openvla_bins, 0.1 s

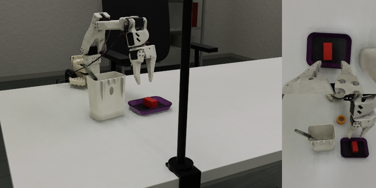R 12 -43 932, 18 98 13, -83 22 -52, 32. Camera 335, 0 -95 -31

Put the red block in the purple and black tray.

done
